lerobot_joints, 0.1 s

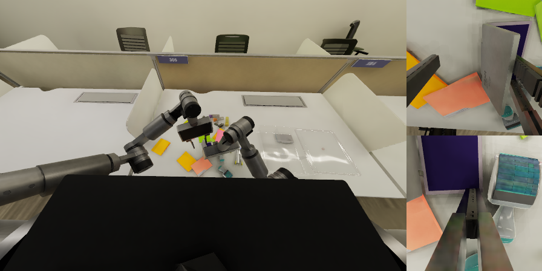R joints 130 -104 -123 -90 9 119 22, 405 -65 18, 19 7 -98, 31 -95 0, 0. L joints -127 -112 143 -79 -30 112 -85, 451 24 59, -10 -14 -98, 31 -95 11, 68. Torso joints 648. Base. Head 0 58. Camera 145 0 637, 54 1 -84, 2 -100 0
{"right_j1.pos": 130.1, "right_j2.pos": -104.3, "right_j3.pos": -122.7, "right_j4.pos": -89.7, "right_j5.pos": 8.7, "right_j6.pos": 118.9, "right_j7.pos": 22.1, "right_grip.pos": 0, "left_j1.pos": -127.2, "left_j2.pos": -112.1, "left_j3.pos": 143.1, "left_j4.pos": -79.4, "left_j5.pos": -29.6, "left_j6.pos": 112.1, "left_j7.pos": -85.3, "left_grip.pos": 74, "t1.pos": 648.4, "forward.pos": 0.0, "left.pos": 0.0, "turn_left.pos": 0.0, "pan.pos": 0.0, "tilt.pos": 57.9}

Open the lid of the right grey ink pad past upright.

{"right_j1.pos": 130.0, "right_j2.pos": -104.2, "right_j3.pos": -122.8, "right_j4.pos": -89.5, "right_j5.pos": 8.7, "right_j6.pos": 119.1, "right_j7.pos": 22.0, "right_grip.pos": 0, "left_j1.pos": -126.7, "left_j2.pos": -111.2, "left_j3.pos": 143.0, "left_j4.pos": -81.7, "left_j5.pos": -29.8, "left_j6.pos": 113.3, "left_j7.pos": -85.7, "left_grip.pos": 74, "t1.pos": 648.4, "forward.pos": 0.0, "left.pos": 0.0, "turn_left.pos": 0.0, "pan.pos": 0.0, "tilt.pos": 57.8}
